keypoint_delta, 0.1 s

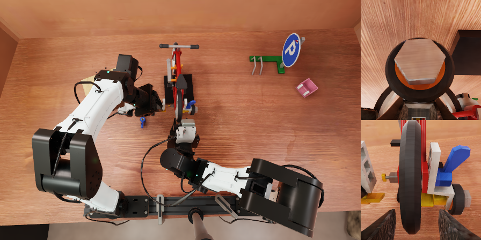R -13 676 219, -9 26 96, 99 14 5, 40. L -90 677 275, 53 85 5, -6 -1 100, 21. Camera 786, -2 95 32, 100 2 0

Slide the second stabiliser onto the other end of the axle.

R497498502493499499501501501 L500500500502500481499499520
